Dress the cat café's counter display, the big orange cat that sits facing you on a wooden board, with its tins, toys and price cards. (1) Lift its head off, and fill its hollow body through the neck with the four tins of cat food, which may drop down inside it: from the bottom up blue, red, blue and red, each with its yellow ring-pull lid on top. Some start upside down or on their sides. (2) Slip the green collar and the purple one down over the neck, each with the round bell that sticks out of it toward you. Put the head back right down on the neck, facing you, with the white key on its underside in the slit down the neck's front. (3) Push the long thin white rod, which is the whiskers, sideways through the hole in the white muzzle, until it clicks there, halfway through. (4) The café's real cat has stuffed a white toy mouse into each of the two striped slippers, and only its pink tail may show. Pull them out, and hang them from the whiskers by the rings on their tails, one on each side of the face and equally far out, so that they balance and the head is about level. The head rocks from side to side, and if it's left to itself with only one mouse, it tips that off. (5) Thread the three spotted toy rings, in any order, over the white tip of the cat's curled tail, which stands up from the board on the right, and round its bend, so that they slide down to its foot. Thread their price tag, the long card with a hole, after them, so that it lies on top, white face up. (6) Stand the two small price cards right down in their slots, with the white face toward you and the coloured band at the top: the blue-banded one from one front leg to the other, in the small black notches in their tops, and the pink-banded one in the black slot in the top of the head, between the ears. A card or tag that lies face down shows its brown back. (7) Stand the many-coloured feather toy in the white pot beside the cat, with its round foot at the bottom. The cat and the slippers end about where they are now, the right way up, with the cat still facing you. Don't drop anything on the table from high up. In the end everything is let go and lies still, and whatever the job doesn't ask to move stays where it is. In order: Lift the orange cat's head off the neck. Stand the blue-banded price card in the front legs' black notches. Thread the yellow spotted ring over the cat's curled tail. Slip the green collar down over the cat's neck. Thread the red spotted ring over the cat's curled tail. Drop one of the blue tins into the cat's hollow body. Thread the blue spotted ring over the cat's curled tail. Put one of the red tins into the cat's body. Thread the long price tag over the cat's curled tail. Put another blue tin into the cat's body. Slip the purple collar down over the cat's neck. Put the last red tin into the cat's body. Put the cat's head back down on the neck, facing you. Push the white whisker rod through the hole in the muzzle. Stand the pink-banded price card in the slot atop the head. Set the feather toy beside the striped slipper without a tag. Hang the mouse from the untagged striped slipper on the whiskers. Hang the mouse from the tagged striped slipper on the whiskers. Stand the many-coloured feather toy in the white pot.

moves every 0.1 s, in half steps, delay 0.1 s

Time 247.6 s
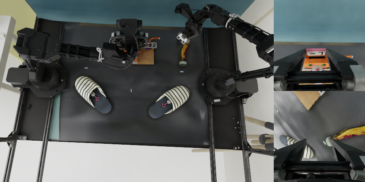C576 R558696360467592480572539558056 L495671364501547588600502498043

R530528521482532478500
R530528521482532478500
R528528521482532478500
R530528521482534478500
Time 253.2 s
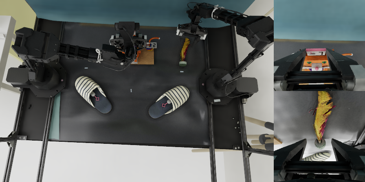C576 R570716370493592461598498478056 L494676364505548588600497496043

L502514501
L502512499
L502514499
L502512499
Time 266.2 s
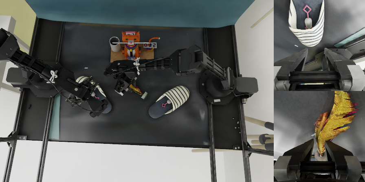C576 R495729309532592477562497578022 L437702299473593523431497428037

R504508507
R506504507
R506504507
R504502507
R504502507
R503504505
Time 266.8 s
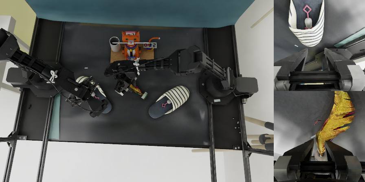C576 R496730310532592478562497578022 L437702299473593523431497428037

R503502503
hold
hold
hold
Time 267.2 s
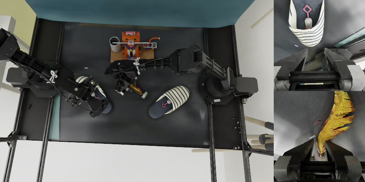C576 R496730310533592478562497578022 L437702299473593523431497428037

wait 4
R500500500500500500536
R500500500499500498536
R500500500499500498530
R500500500500500500510
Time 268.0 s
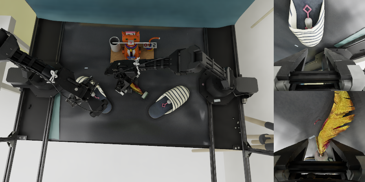C576 R496731310534591478562496578057 L437702299473593523431497428037

R498498499
R496496499
R498496501
hold
R487472506
R474448513499500504500
R481430515500498506500 L510498491
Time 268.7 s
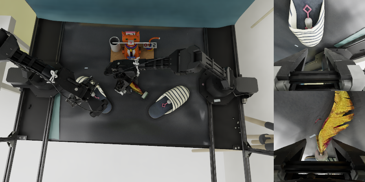C576 R494726311533592478562497578057 L437702299473593523431497428037

R493422514502494508500 L520496480
R499410511501490512500 L530494473
R495426505501492512500 L523494477
R520440497503486512500 L531508469
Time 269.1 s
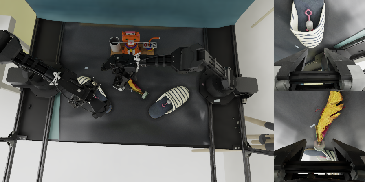C576 R495715313530593479558499581057 L440702296472593523432497427037

R547448490503476512500 L543520460
R552450484503476512500 L543522458
R561458473504472507500 L542536464
R570466469503468505500 L544548472
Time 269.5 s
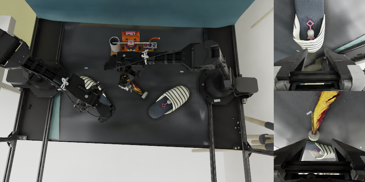C576 R504708311529595485545501589057 L447707291471593523432496427037

R563472473503472503500 L538544478
R564476469503468503493 L524542498
R570480467502462501493 L513544517
R551484472502472501495 L507532519
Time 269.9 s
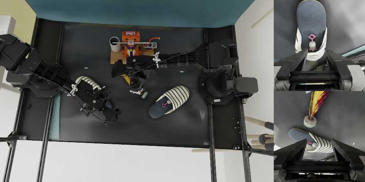C576 R514704307529595490529501596052 L450714291472593522431497427037

R548488469502470501494 L503518512
R552492470504464501495 L501506502
R552492463504456501493
R549496458502454501495
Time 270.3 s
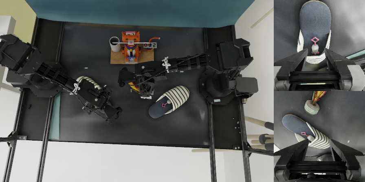C576 R523702302530595499506499600043 L451716292472593522432497427037

R543502460502454499493
R537506461504456499495
R531510461503456497500
R525512460503456497500
